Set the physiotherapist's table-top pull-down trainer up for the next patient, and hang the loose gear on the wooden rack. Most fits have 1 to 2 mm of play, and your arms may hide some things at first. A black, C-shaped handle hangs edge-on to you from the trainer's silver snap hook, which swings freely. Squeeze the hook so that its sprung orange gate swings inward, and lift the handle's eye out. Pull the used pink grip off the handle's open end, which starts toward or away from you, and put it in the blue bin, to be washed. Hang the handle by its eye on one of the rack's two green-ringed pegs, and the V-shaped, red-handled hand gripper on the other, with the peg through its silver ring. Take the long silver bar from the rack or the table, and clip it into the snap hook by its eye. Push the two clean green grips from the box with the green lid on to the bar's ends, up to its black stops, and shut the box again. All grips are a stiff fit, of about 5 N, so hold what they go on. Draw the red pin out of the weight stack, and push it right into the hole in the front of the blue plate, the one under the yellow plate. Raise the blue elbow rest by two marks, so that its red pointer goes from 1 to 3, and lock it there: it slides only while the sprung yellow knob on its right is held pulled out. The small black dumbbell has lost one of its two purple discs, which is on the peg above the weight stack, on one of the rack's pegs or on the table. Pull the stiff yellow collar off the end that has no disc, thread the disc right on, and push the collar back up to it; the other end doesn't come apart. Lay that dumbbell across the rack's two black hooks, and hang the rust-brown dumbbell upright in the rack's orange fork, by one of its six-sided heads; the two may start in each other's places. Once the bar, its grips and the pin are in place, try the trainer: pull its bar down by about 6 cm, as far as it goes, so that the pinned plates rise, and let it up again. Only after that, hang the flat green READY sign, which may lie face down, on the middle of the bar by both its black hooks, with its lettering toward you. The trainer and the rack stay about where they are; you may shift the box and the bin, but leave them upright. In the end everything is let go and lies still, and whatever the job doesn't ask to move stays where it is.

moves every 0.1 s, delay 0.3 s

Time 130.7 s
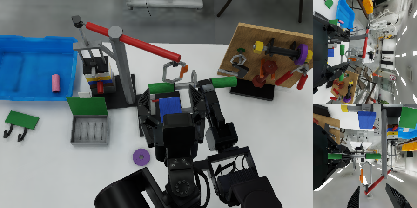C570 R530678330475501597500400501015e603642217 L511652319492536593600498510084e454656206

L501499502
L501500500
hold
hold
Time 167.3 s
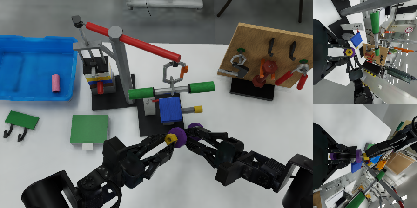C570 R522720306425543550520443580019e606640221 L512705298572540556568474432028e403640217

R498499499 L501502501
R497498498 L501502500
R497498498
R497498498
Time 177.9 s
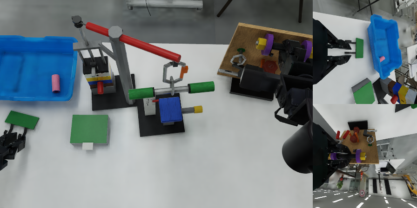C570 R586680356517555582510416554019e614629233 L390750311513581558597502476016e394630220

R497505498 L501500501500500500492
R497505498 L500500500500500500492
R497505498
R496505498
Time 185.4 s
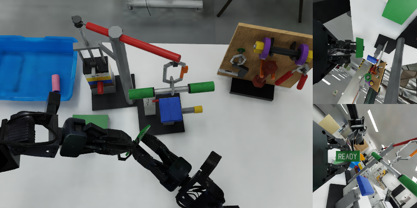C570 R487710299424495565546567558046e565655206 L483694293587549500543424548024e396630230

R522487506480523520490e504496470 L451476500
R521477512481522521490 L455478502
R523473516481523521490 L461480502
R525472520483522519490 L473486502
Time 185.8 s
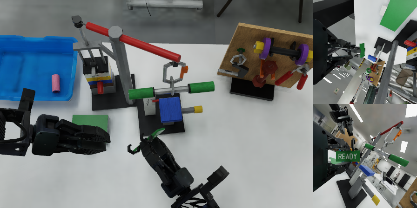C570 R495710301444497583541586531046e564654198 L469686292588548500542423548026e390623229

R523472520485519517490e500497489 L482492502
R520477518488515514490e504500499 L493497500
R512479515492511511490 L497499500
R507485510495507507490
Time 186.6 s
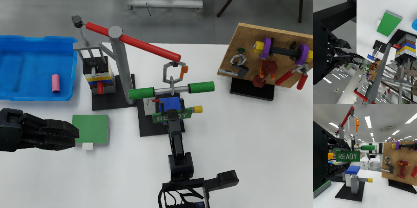C570 R512694314488519598502598481046e563652188 L455679293587549501543424548026e386616229

hold
hold
hold
hold
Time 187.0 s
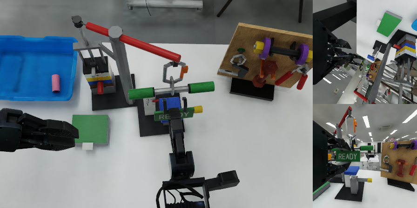C570 R512693314488517598502598483046e564652189 L455679293587550500543424548026e385615229

hold
hold
hold
hold
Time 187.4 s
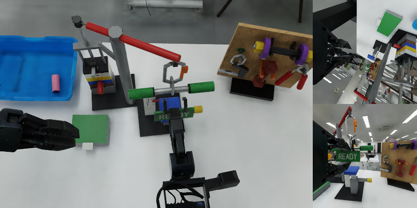C570 R512693314488517598502599483046e564652190 L455679293587549501543424548026e385615229

R498500507501500500490
R496501514502501499490
R496500522503502499490
R497499525504502500490e497506531
R499501522e504505531
R495499520501499499490
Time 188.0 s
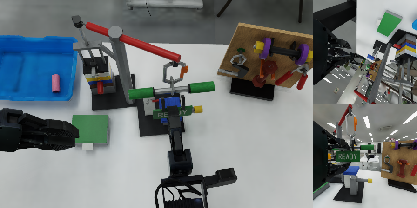C570 R511694317488516598503599484046e563653192 L455679293587549501543424548026e385615229

R497501514
R498502509
R500504504498500500490e507501513
R501505501496500499490e510501513
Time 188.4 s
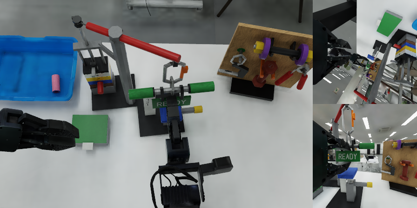C570 R510696325489515598503599486046e563654202 L455679293587549501543424548026e385615229

R499503500498499498490
R500505499498500500490
R501504499
Re504500505
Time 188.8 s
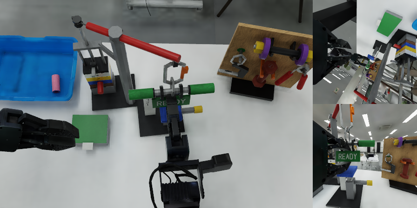C570 R510698325489519598504598482046e564655205 L455679293587549501543424548026e385615229

Re504500505
hold
hold
hold
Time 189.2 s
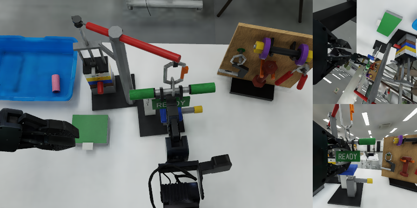C570 R510700325489520597503598480046e565655206 L455679293587549501543424548026e385615229

R501500501500500500514
R501500501500500500510
R500499500500500500508
R500499500
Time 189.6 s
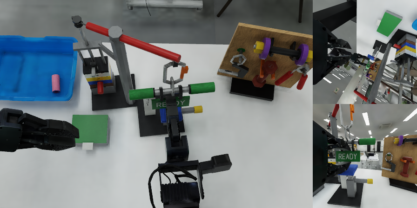C570 R510699325489520597503598480046e565655207 L455679293587549501543424548026e385615229

hold
hold
hold
R501499492
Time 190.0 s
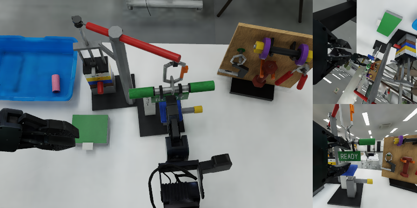C570 R510699325489520597503598480055e566655206 L455679293587549501543424548026e385615229

R502497484
R504495465
R506493450
R506496446
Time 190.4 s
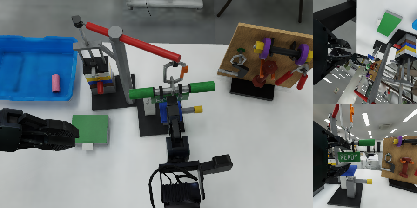C570 R511698323489519598503598481055e567654203 L455679293587549501543424548026e385615229

R505496449e517492472
R503497464e513494483
R500498476
R501498490
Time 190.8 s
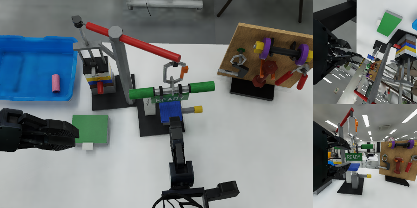C570 R513695306490519598503598481055e572653194 L455679293587549501543424548026e385615229

R500501495
hold
hold
hold
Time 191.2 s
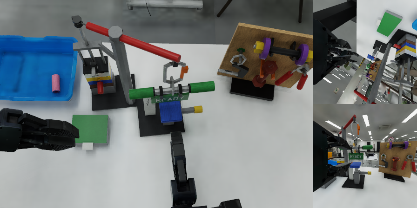C570 R513694299489520597503598481055e575651190 L455679293587549501543424548026e385615229

hold
hold
hold
hold
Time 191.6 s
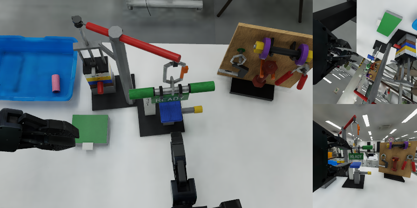C570 R513694298489520597503598480055e575651190 L455679293587549501543424548026e385615229

hold
hold
hold
hold
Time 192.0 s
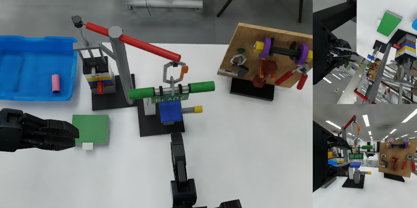C570 R513694298489520597503598480055e575651190 L455679293587549501543424548026e385615229

hold
hold
hold
hold
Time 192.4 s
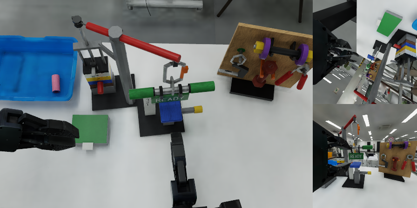C570 R513694298489520597503598480055e575651190 L455679293587549501543424548026e385615229

done
